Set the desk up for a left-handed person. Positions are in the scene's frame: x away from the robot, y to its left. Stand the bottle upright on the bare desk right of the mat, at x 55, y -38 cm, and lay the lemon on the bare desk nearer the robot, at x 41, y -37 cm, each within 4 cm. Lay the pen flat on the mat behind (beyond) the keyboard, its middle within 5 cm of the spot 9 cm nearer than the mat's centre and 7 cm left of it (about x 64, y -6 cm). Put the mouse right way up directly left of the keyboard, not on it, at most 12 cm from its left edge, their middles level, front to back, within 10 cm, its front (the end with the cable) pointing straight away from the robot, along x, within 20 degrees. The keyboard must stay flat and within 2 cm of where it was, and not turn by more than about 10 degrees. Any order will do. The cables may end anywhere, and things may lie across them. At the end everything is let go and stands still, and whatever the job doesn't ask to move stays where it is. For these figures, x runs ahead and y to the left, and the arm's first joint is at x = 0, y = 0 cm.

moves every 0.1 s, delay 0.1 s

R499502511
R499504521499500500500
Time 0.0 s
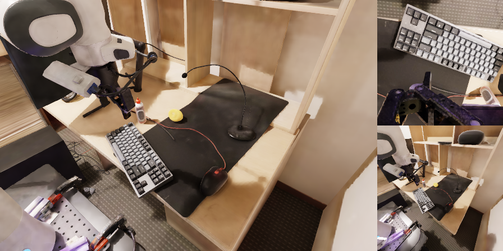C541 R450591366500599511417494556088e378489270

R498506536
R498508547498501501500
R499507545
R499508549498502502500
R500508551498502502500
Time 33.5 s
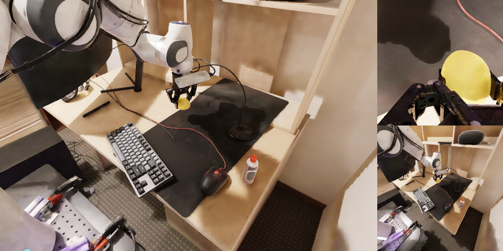C541 R495636439500600500412500453056e438518347

R498498499
R498498499
R502495486500503500490
R506493473500506500490
R510492460500509500490
R513491453501511500490
R513491452501511499490
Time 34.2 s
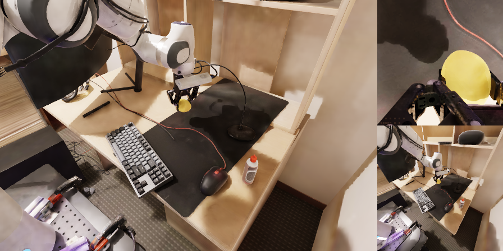C541 R496635433499600499410498457056e438515344

R512493451501511499490
R511494452501511498490
R511496453501512498490
R508496464501510498490
R508496464501510498490
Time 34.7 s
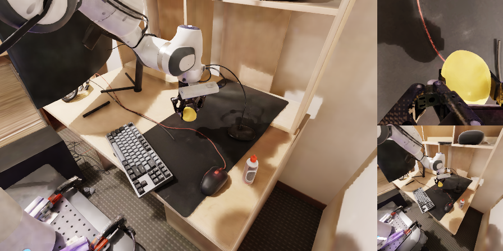C541 R502634414498600499405498467056e437508336

R510496464502511498490
R512497459502512498490
R511497466501510498490
R511496464501510498490
R511496464501511498490
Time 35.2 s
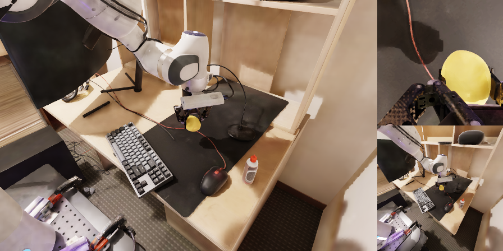C541 R506634399498600499403498477056e436503330

R513496460501512498490
R511496468501510498490
R512496466501510498490
R512495465502510498490
R514495461502511498490
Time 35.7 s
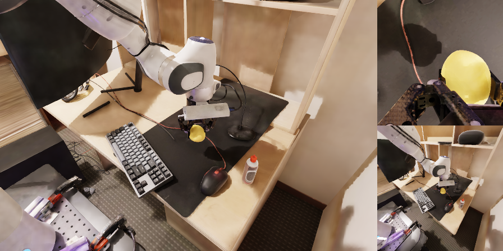C541 R509634385498600499401498488056e436500325

R512495467502509498490
R513495466501509498490
R513495465501509498490
R515496461501510497490
R513496468501508497490
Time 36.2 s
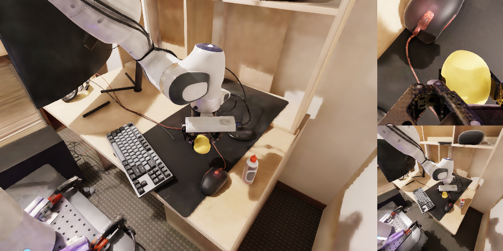C541 R513634371498600499400498499056e435498320

R513496466501508497490
R513495465502508498490
R515495460502509498490
R514494467502507498490
R515494465501508497490
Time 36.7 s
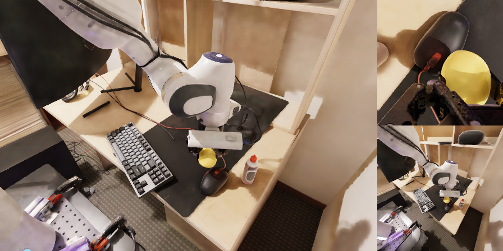C541 R517634356498600499401498510056e435496316

R516495465501508497490
R517495461501509497490
R514495468501507498490
R515495466501507498490
R516496465501508498490
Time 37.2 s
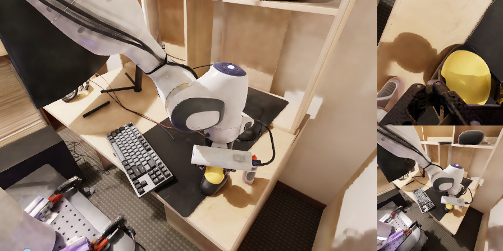C541 R522634341498600499402498520056e435495312

R517496460501509498490
R515496467501507498490
R515502467501507497490
R515509467501508497490
R515513469500508497490
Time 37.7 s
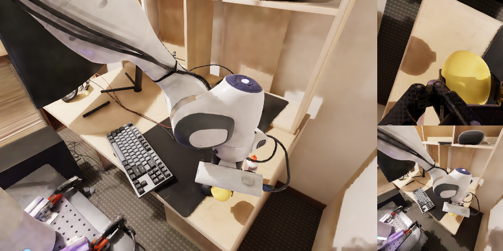C541 R525635327498600500405498530056e437496309

R514523477500505498490
R513530487500503498490
R513533495
R512528499
R512524500
